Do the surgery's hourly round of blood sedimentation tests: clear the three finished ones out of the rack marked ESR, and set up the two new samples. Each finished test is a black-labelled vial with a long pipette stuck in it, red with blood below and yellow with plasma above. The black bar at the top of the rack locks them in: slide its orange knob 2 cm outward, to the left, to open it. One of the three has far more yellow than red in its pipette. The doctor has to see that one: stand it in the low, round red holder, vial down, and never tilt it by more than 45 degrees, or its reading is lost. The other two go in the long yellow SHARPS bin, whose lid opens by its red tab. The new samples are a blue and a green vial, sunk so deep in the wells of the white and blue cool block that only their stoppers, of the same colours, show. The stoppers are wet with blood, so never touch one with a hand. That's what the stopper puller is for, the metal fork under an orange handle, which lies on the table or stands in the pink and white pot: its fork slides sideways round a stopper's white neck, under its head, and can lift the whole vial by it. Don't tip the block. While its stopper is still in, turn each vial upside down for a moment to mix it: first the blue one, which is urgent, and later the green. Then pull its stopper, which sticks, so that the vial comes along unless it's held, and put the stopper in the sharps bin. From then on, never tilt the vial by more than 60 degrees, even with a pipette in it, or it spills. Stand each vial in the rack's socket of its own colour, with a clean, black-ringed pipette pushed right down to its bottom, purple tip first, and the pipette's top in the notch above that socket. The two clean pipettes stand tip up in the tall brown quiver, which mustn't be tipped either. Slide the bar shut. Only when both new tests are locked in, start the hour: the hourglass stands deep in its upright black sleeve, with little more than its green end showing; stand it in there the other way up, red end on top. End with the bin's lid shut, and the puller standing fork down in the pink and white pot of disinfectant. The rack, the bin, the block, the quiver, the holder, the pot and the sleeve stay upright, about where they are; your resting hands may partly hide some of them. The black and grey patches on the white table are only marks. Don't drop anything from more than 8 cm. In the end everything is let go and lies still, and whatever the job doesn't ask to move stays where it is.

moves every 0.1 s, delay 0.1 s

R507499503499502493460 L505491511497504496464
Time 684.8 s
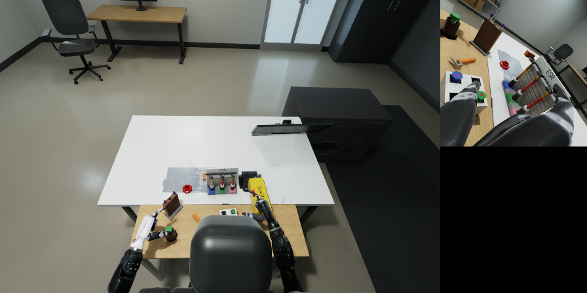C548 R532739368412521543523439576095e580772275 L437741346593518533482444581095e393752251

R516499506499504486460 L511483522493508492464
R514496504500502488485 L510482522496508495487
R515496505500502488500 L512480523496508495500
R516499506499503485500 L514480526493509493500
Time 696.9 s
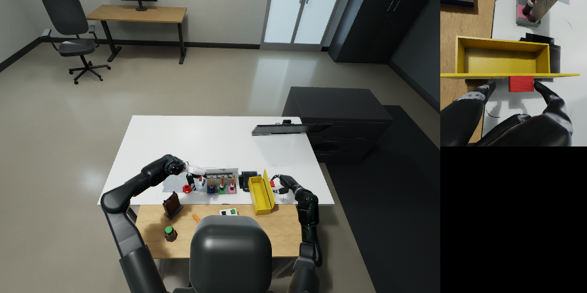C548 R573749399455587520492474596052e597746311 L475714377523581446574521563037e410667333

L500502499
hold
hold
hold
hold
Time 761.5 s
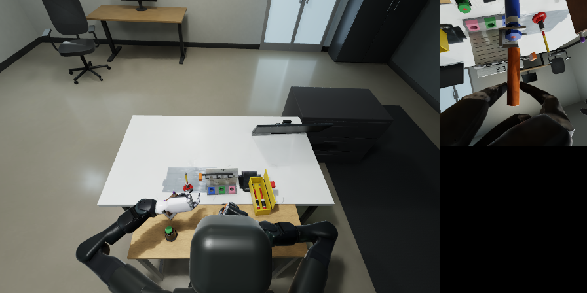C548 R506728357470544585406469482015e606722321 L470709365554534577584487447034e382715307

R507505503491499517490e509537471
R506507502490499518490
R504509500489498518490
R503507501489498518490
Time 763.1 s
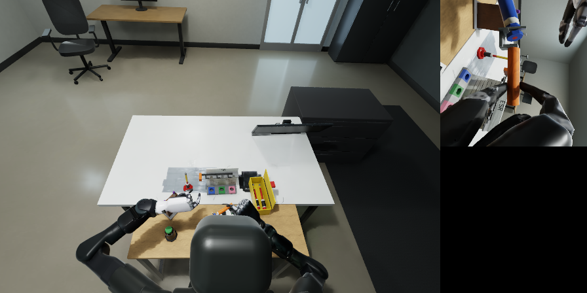C548 R508727358421523557478403508015e598757294 L470709365554534577584487447034e382715307

R499502500489497517490
R499501499488497517490
R499501500488497517490
R499501500488497517490
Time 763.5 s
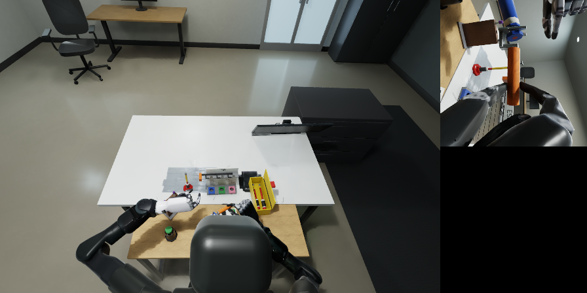C548 R508727358415511551500402522015e592762291 L470709365554534577584487447034e382715307

R499501500487496516490
R499501499487496516490
R499500499488497516490
R498500499488497516490
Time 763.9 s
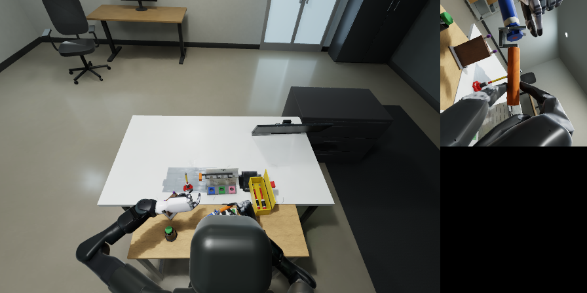C548 R508727357411499545520410538015e587766287 L470709365554534577584487447034e382715307

R498500499487497516490
R499499498487497517490
R499500498487497516490
R498500499487497516490
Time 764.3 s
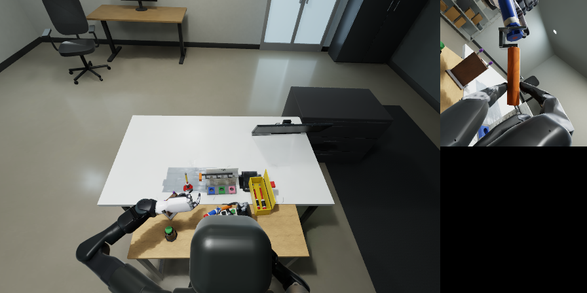C548 R507727357410487543536424553015e580770283 L470709365554534577584487447034e382715307

R498499499486496515490
R499499499486496515490
R499499498487497515490
R498500498486497515490
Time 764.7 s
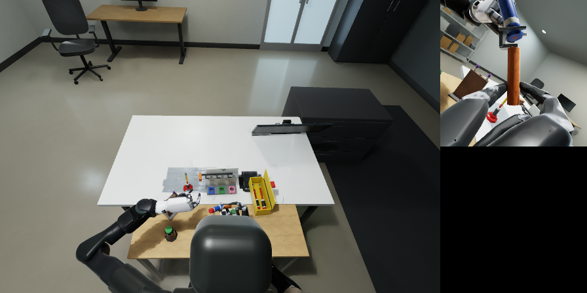C548 R508726358413476542548444567015e574773279 L470709365554534577584487447034e382715307

R497500497486496515490
R498499497486496515490
R499499498486496514490
R499498498486496514490
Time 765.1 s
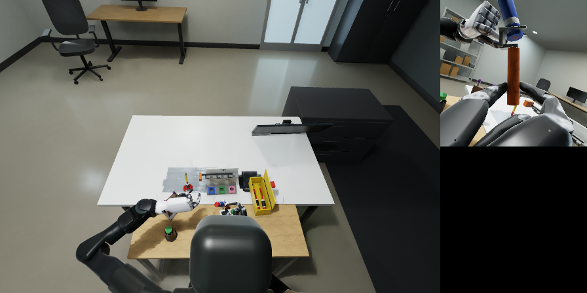C548 R507727358416467544553469578015e567775274 L470709365554534577584487447034e382715307

R499498498486497514490
R499498498486497515490
R499497498492498510490
R499497498498499504490
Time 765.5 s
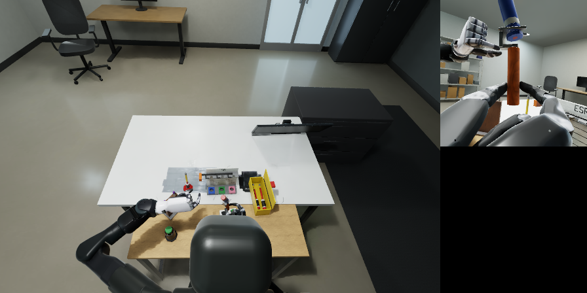C548 R507726357421460547554491584015e562776271 L470709365554534577584487447035e382715307

hold
hold
hold
hold
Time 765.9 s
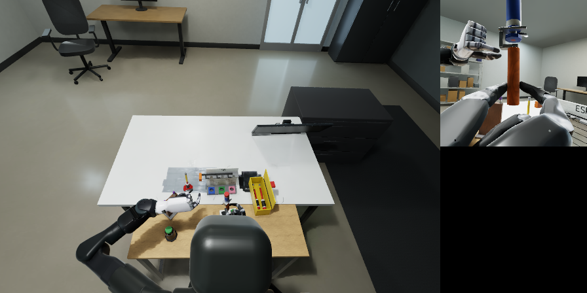C548 R507726357421460547554492584015e561776270 L470709365554534577584487447035e382715307

hold
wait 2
R499500500506500494490
R498499500512500488490
R499500501515499485490
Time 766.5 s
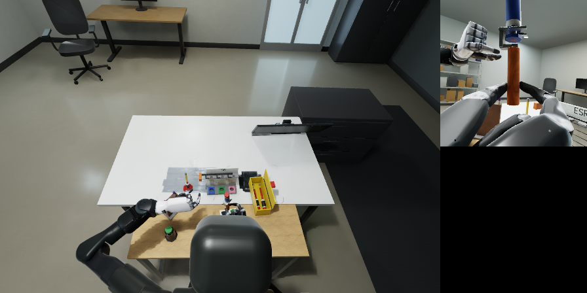C548 R507725357420461545555483582015e563776272 L470709365554534577584487447035e382715307

R499501502516499485490
R500501502516499485490
R499501502515499485490
R500500502515500485490
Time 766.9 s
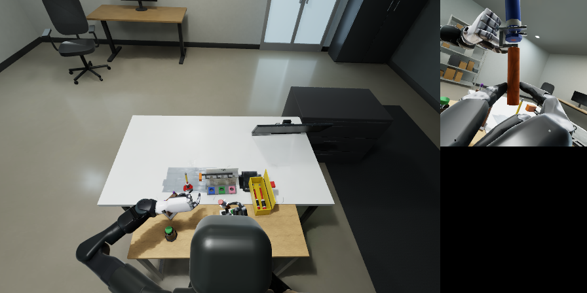C548 R507726357413469538549457576015e571774277 L470709365554534577584487447035e382715307

R500499502515500485490
R499499502515499485490
R499499502516499485490
R500498503516499485490
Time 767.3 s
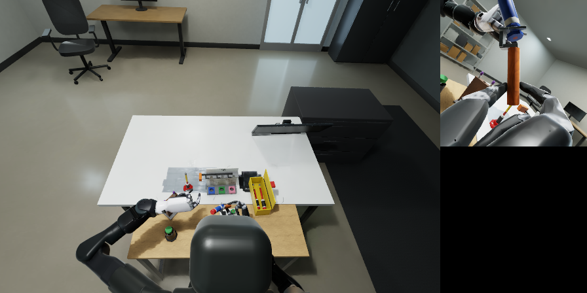C548 R507725357408478533538434565015e578770283 L470709365554534577584487447035e382715307

R500498504515499485490
R501497504515500485490
R501496504516500485490
R501496504516500485490
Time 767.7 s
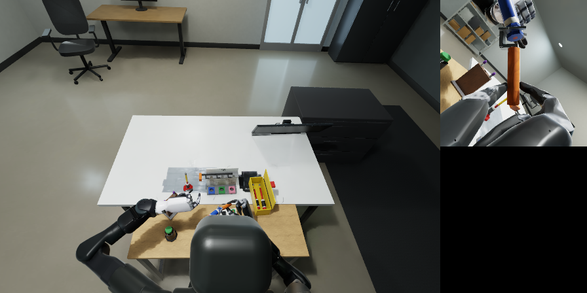C548 R507724358405491529524417550015e585766290 L470709365554534577584487447035e382715307

R501496504516500485490
R502495504516500485490e524475526
R502494505515500485490e526472527
R503493506516500485490
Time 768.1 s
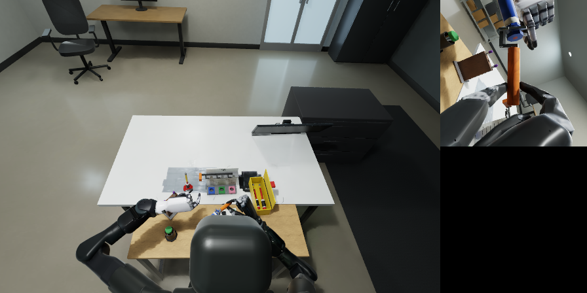C548 R507723359404504528505406533015e591759297 L470709365554534577584487447035e382715307

R503492506517500486490
R502492506516500486490
R502492505516500486490e521466525
R502492505516500486490e523461525
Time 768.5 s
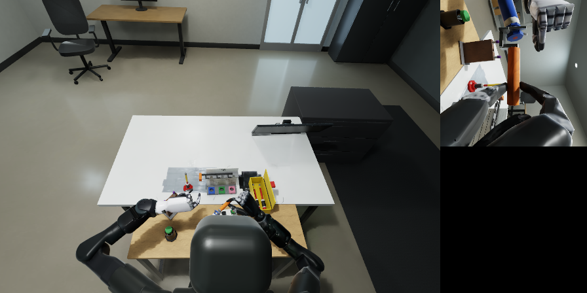C548 R507721360406516530488402513015e598750304 L470709365554534577584487447035e382715307

R503491506517501485490
R504489507517501485490
R503489507517501486490
R502490506517500486490e515459520
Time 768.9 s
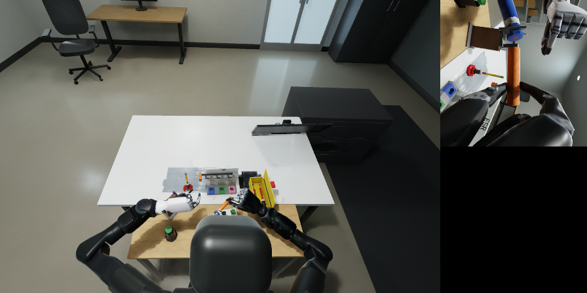C548 R508719361410527535469405493015e604738311 L470709365554534577584487447035e382715307

R502491505516500486490e515455520
R503489506517500485490
R503485506517500486490
R502486505517500486490
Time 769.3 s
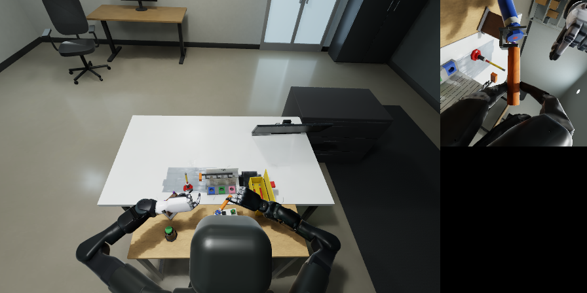C548 R508717363416536541452416475015e608725317 L470709365554534577584487447035e382715307

R502488505517500486490e508457512
R502489505516501486490e508454512
R503487506517501486490
R503484506518500486490
